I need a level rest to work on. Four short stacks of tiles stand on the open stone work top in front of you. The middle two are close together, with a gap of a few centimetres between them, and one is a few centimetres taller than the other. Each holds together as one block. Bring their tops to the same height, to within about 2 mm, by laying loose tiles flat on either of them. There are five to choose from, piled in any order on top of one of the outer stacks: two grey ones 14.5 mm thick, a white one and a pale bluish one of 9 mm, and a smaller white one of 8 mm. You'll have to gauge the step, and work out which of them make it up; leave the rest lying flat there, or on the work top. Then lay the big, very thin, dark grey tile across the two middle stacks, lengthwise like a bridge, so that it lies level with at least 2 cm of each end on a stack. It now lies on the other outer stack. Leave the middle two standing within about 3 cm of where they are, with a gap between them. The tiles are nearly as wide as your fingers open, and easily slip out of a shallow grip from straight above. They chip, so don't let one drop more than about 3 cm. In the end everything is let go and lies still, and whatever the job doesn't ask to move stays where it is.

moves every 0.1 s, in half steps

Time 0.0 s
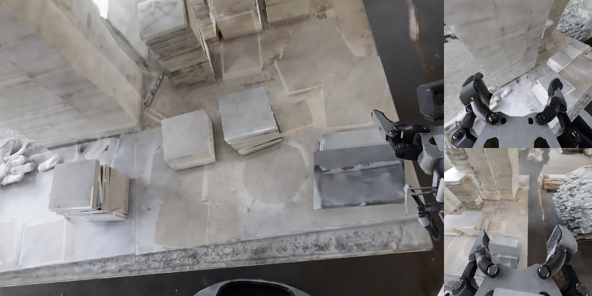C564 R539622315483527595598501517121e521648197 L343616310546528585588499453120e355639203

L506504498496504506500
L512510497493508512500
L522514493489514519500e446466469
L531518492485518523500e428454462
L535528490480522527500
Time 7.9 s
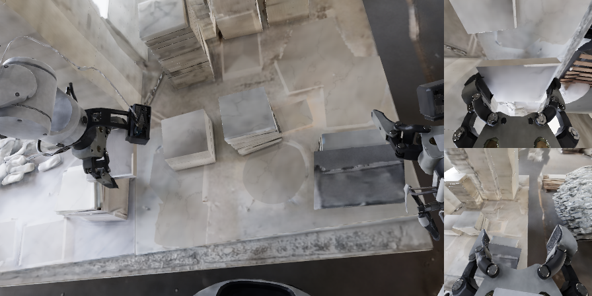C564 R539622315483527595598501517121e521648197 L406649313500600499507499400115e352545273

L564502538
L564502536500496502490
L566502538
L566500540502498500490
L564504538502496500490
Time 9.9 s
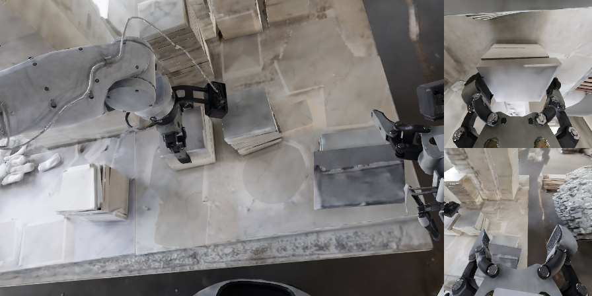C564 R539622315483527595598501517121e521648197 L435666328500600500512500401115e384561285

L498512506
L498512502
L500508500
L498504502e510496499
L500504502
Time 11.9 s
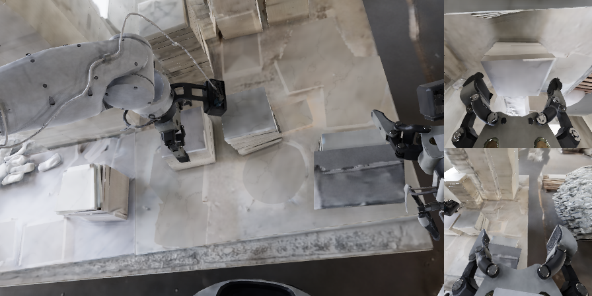C564 R539622315483527595598501517121e521648197 L434663328499600500513500401119e384557284

L492416498
L477422489
L463434480
L446462471500502500500
L438480467
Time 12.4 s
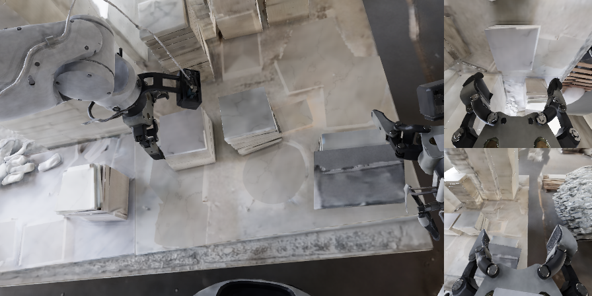C564 R539622315483527595598501517121e521648197 L426648324500600500512500401119e374546280

L438492467498502500500
L440492467
L438496465500504500500
L434498462
L434498462
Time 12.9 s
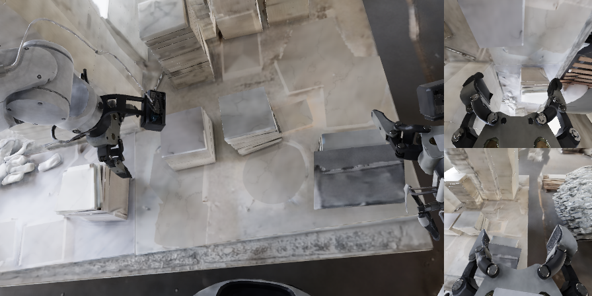C564 R539622315483527595598501517121e521648197 L412647317500600500509500400119e361541275

L434496462500502500500
L436496462
L438496461498502498500e428506462
L436498462e428510458
L440498465500502498500
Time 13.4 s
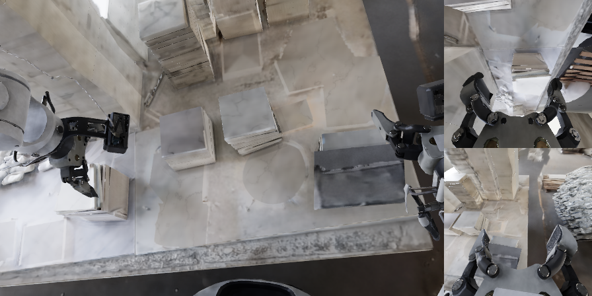C564 R539622315483527595598501517121e521648197 L395647308500600500507500400119e344541266

L463498476
L471498478
L469498480
L467500480500502500500
L475498485
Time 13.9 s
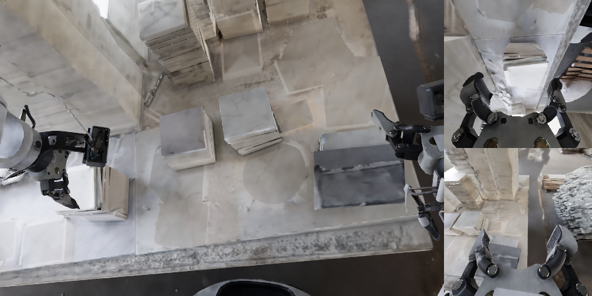C564 R539622315483527595598501517121e521648197 L386647303500600500506500400119e335542258

L479498487
L486498491
L490500491
L490500491
L488500491
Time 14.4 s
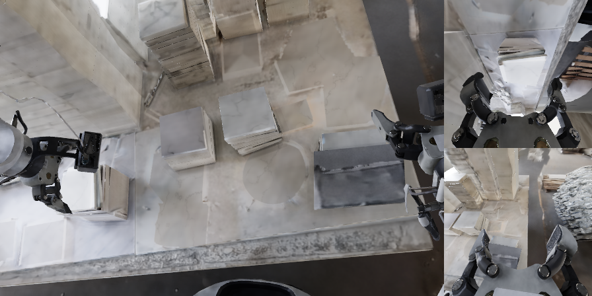C564 R539622315483527595598501517121e521648197 L382646301500600500506500400119e332543255

L488500493
L488500493
L490500493
L494500496
hold
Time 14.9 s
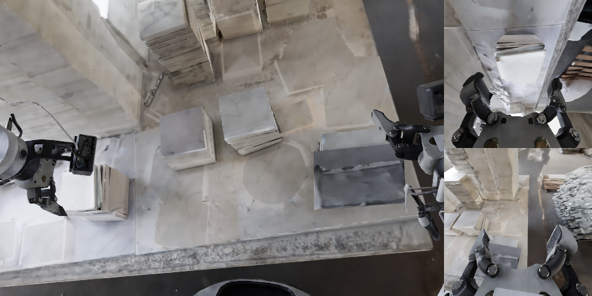C564 R539622315483527595598501517121e521648197 L380646300500600500506500400119e330544253

hold
hold
L500508498498502500500
L500516498
L500520498
L500520500
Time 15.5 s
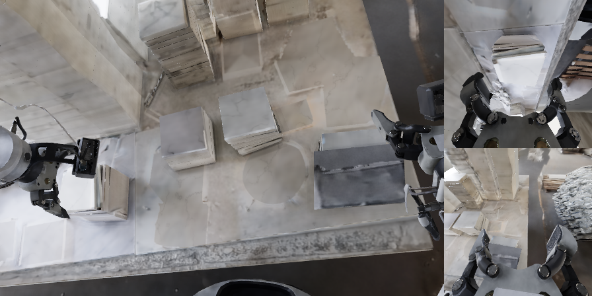C564 R539622315483527595598501517121e521648197 L380649299500600500505500400119e330545254

L500514500
L500514500
L502516502502502500500
L500514502
L500514500
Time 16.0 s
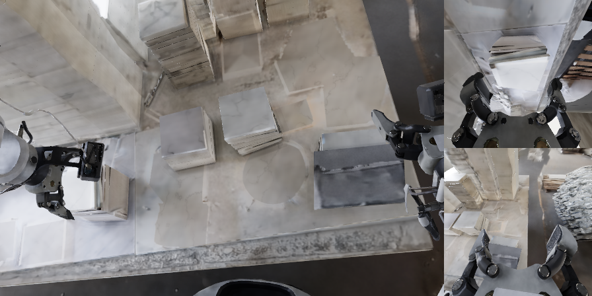C564 R539622315483527595598501517121e521648197 L380652299500600500504500400119e331546255

L502516500
L502518500
L500518502
L500518502
L500518502
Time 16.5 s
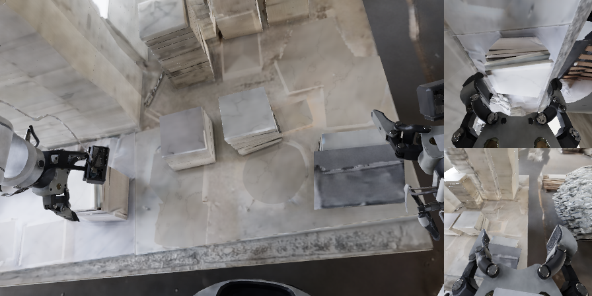C564 R539622315483527595598501517121e521648197 L380657299500600500504500400119e331547257

L500510502500500500461
L500504502500500500461
L502500502500500500472
L502500502500500500472
L500500502500500500472
L500492502
L500484502
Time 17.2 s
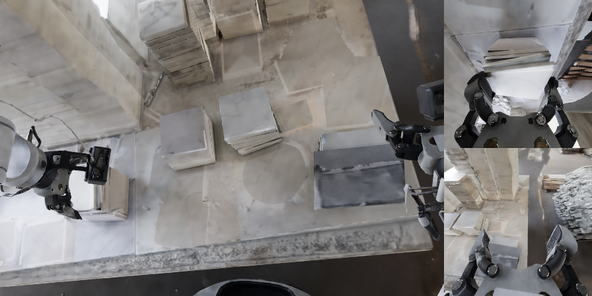C564 R539622315483527595598501517121e521648197 L380657299500600500504500400108e332547258

L500484502
L502484500
L502480498
L502478500
L502484500
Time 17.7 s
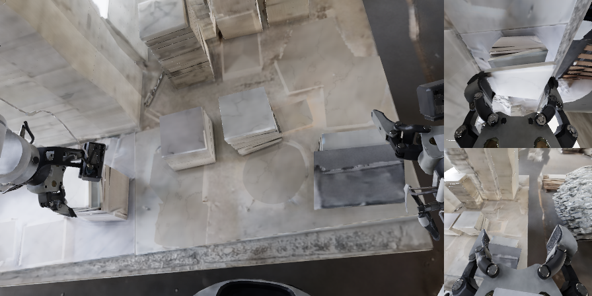C564 R539622315483527595598501517121e521648197 L380653299500600500504500400108e331546256

L500494500
hold
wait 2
L518498509
L535498518500498500490
L552498531500496500490
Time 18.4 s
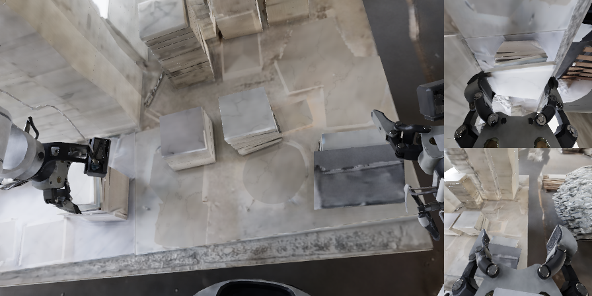C564 R539622315483527595598501517121e521648197 L385652301500600500505500400108e335545259

L560498537
L552498533502498500490
L552500533502496500490
L558500533
L562498537500498500490
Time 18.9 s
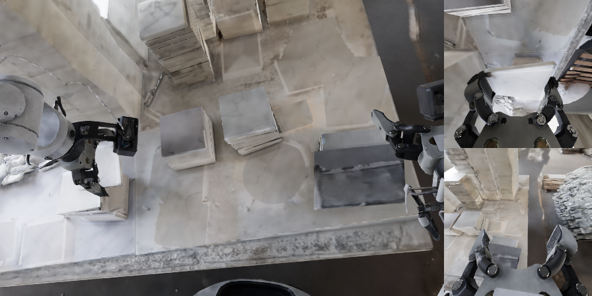C564 R539622315483527595598501517121e521648197 L399652309500600500508500400108e348544269

L562500537500496500490
L564500540
L564500538500496502490
L564498538
L566498540502496500490e553522527
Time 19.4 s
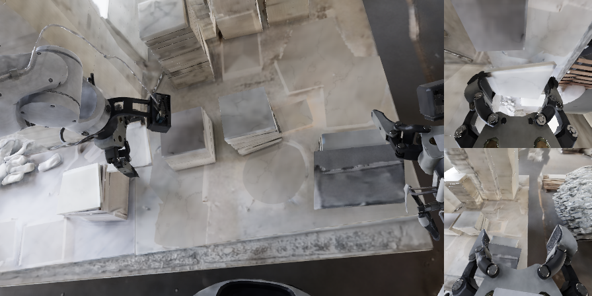C564 R539622315483527595598501517121e521648197 L414652318499600499512500401108e362546277

L564498538e549524525
L566500536500496498490
L566500536500496500490
L556500533
L549514527500496500490
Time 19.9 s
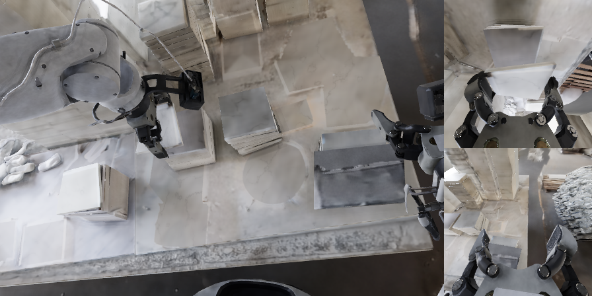C564 R539622315483527595598501517121e521648197 L429652327499600500515500401108e375551282

L545524525
L529520516
L516524507
L508530504
L506532500
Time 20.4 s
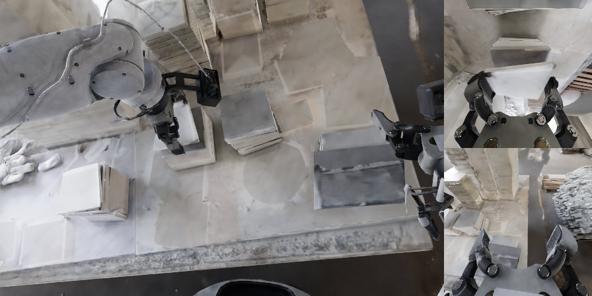C564 R539622315483527595598501517121e521648197 L434658329500600500516500401108e382557284

L504526502
L504520502
L502516502
L502514502
L502514502
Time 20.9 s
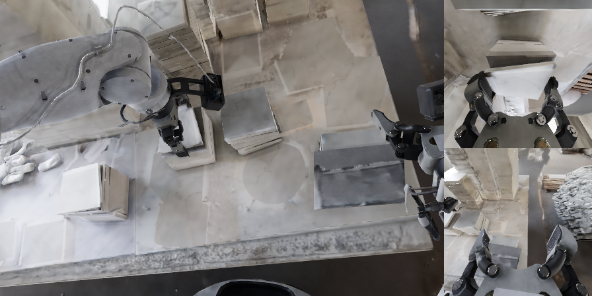C564 R539622315483527595598501517121e521648197 L434662329500600499516500401108e383560285

L502514500e512496499
L500514500e514496499
L498508502
hold
hold
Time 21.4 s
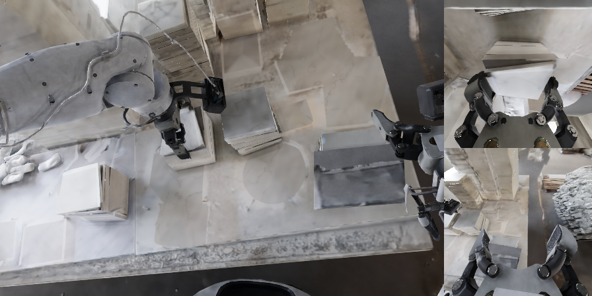C564 R539622315483527595598501517121e521648197 L434665329500600499516499401108e385560285

hold
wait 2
L502500502500500498514
L502500500500500498512
L500500500500500500511
hold
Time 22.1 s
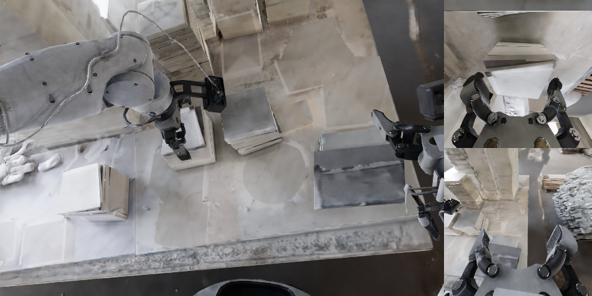C564 R539622315483527595598501517121e521648197 L435665330500600500516500401119e385560285

hold
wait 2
L500480500
L500460500
L498438498
L492428496
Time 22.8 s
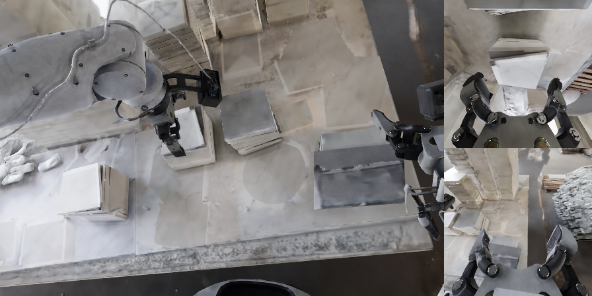C564 R539622315483527595598501517121e521648197 L434656329500600499516499401119e382555284

L475442487
L461460478502502500500
L446480467500504500500
L438490465
L438498465500504500500
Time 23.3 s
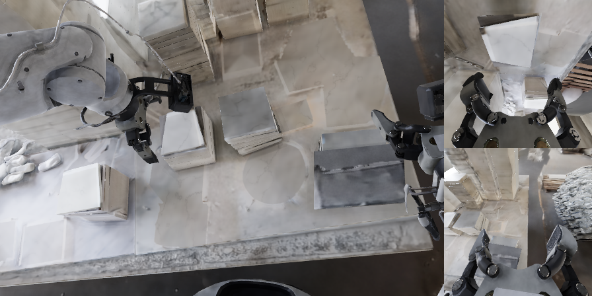C564 R539622315483527595598501517121e521648197 L422649323500600500514500401119e370546279

L440498465
L438498463500504500500
L436498462
L436498460498504500500
L436496460
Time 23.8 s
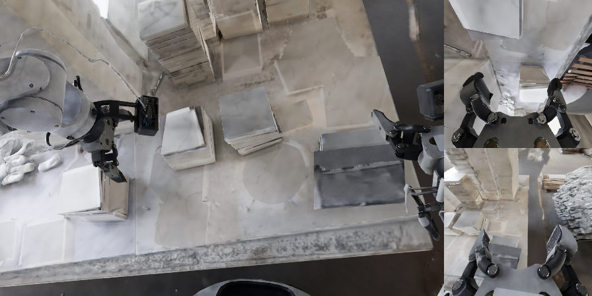C564 R539622315483527595598501517121e521648197 L407649314500600500510500401119e355542273

L438496463500504500500
L438498463
L436498460498504500500e432508458
L440498461e434512458
L465498476
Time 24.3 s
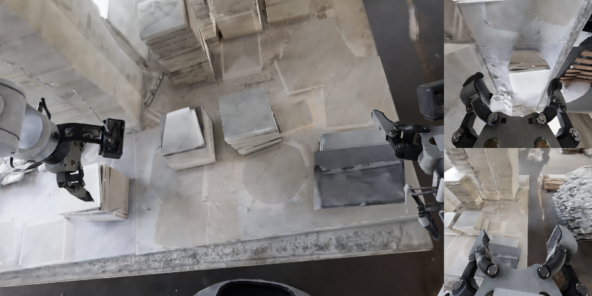C564 R539622315483527595598501517121e521648197 L392649306500600500508500400119e341543264

L473498480500502500500
L469498480
L467500478
L475500483500502500500
L479498487
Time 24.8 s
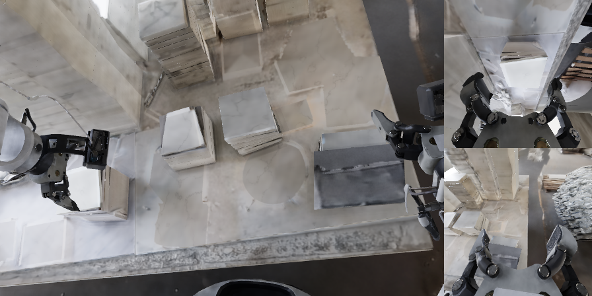C564 R539622315483527595598501517121e521648197 L385648302500600500506500400119e334544258

L486498491
L490500493
L490500491
L488500491
L488500491
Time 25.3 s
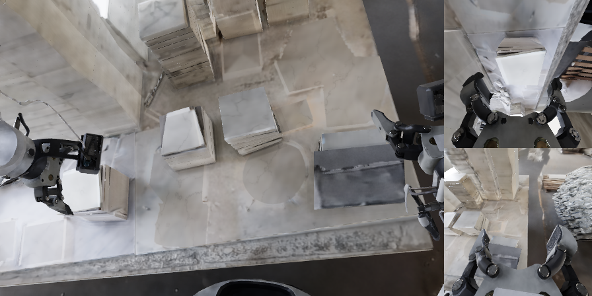C564 R539622315483527595598501517121e521648197 L382648300500600500506500400119e331544255

L488500491500502500500
L490500491
L494498496
hold
hold
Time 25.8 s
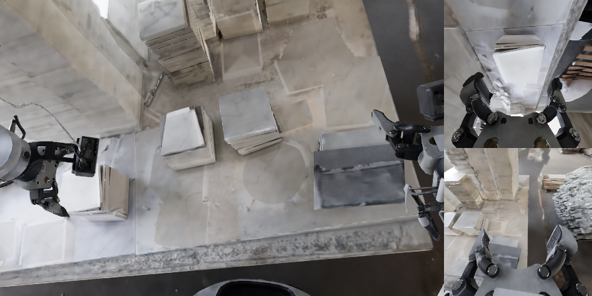C564 R539622315483527595598501517121e521648197 L380648299500600500505500400119e330545254

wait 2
L500508498500498500500
L500516498500494500500
L500522496498492500500
L500520496498492500500
L498520498500492500500
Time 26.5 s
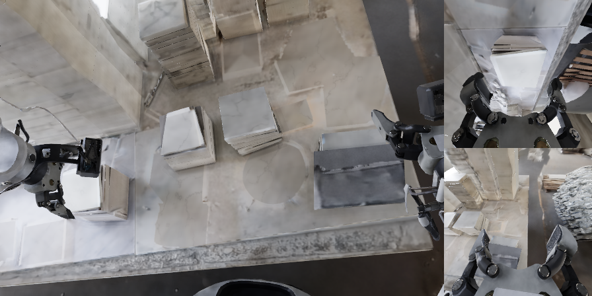C564 R539622315483527595598501517121e521648197 L380652299500600500511500401119e330546255

L498520500
L498518500500496500500
L500518500
L500520502
L498520500
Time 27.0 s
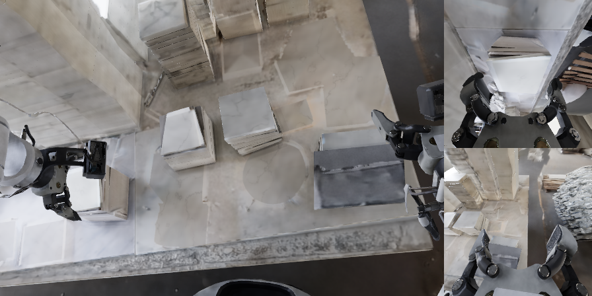C564 R539622315483527595598501517121e521648197 L380656299500600500513500401119e331548257

L498520502
L498520502
L500520502
L500512500498500500461
L500504500500500500461
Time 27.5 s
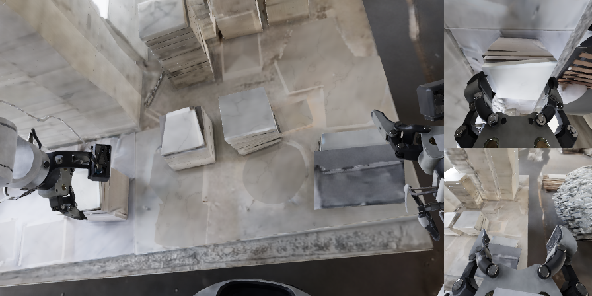C564 R539622315483527595598501517121e521648197 L380660299500600500513500401108e331549258

L500500502500500500472
L500502502500500500473
L500502502500500500473
L500500502500500500473
L500492502
L500484502
L500484502
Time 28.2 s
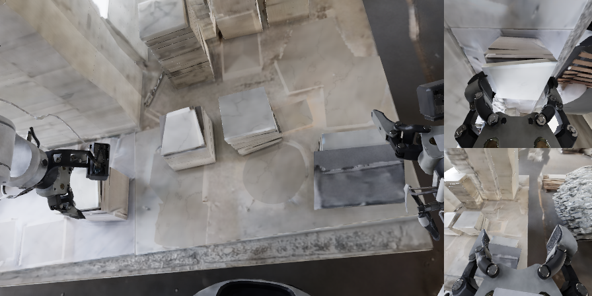C564 R539622315483527595598501517121e521648197 L380658299500600500513500401107e331549258

L502484502
L502482500
L502478500
L502484500
L502492500
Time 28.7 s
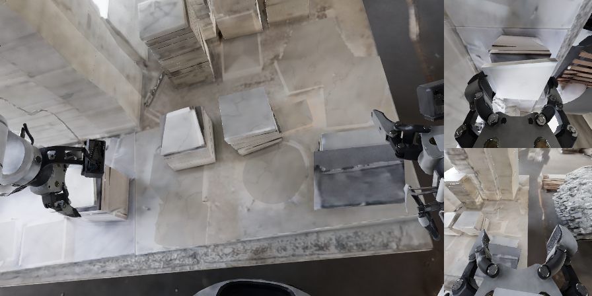C564 R539622315483527595598501517121e521648197 L380655299500600500513500401107e331547257

hold
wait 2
L519498511
L539498522
L556498535
L562500537502498502490
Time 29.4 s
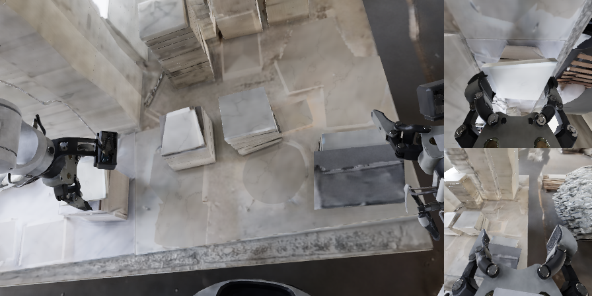C564 R539622315483527595598501517121e521648197 L388654303500600499514499401107e338546263

L560500537
L560500537
L562498539
L566498540
L543500526
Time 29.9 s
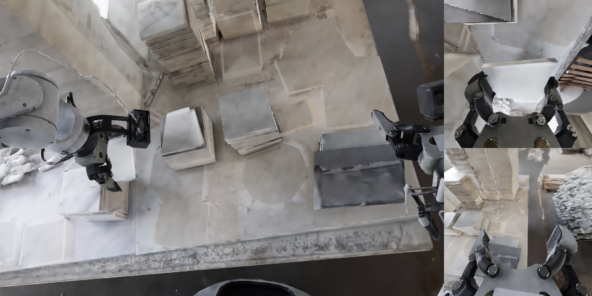C564 R539622315483527595598501517121e521648197 L403654311500600500514500401107e352546273

L543500526
L554500533
L570498540
L544500529e533518520
L545500527500498498490e533520518
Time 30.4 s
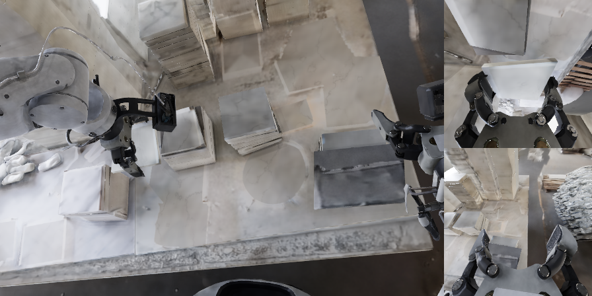C564 R539622315483527595598501517121e521648197 L414654318499600500514500401107e361548278

L554502533
L568498540
L545500527
L545502525
L546504529
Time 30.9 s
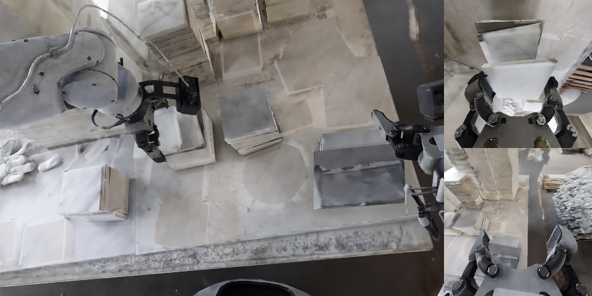C564 R539622315483527595598501517121e521648197 L427654325500600499515499401107e373552282

L551502527
L533514520
L521524513
L516526509
L512520507
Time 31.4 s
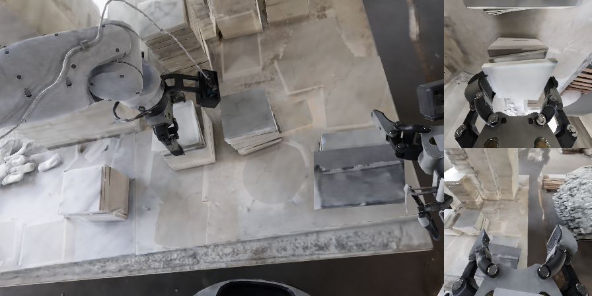C564 R539622315483527595598501517121e521648197 L434658329500600500515499401107e380557284

L506518504
L502516502
L500514502
L502514502
L500514504
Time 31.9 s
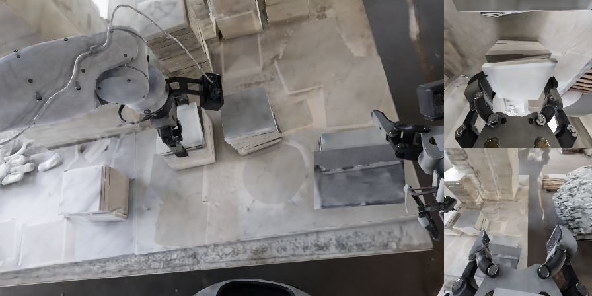C564 R539622315483527595598501517121e521648197 L435661329500600499515499401107e382559285

L500516502e516498499
L500510502e516494499
hold
hold
hold
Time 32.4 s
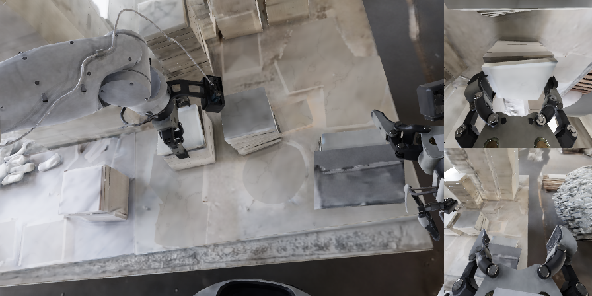C564 R539622315483527595598501517121e521648197 L434663329500600500515500401107e383559285

hold
L502500502500498500514
L502500502500498500513
L500500500500500502511
hold
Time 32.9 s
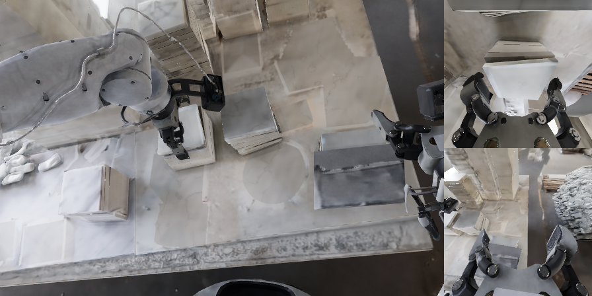C564 R539622315483527595598501517121e521648197 L435663329500600500516500401119e384558285

hold
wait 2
L500480500
L500460500
L498444500
L492440498
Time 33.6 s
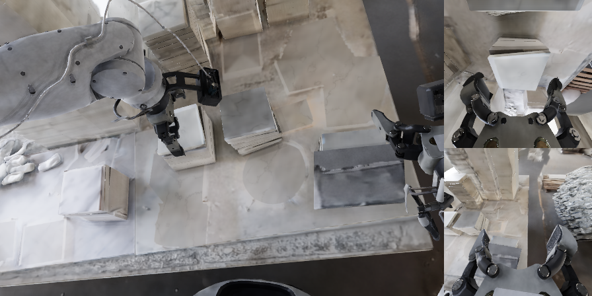C564 R539622315483527595598501517121e521648197 L434657329499600499516499401119e383555284

L475458487
L459476478502504498500
L442492467
L436496464500504500500
L442498467
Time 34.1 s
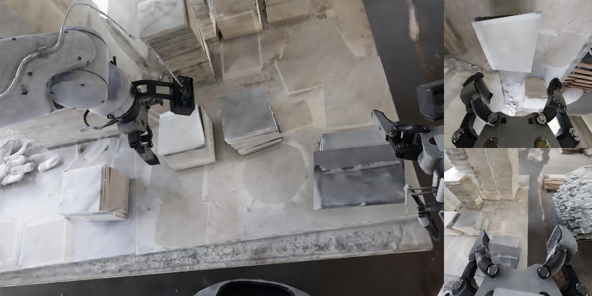C564 R539622315483527595598501517121e521648197 L423651323500600500513500401119e370547280

L442498467500502500500
L436498464500504500500
L434500462
L436498460498504500500
L434498460
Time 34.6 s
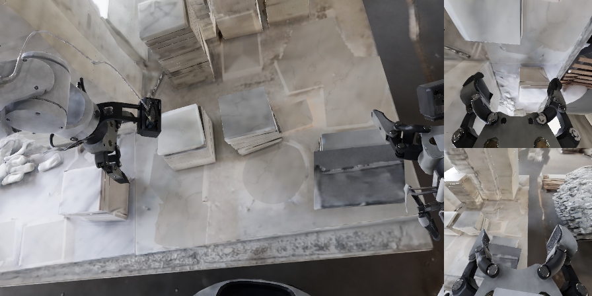C564 R539622315483527595598501517121e521648197 L409651315500600500511500401119e357544275

L436498462500504500500
L436500462
L436498460500504500500e430508458
L440498463e432512456
L465500474
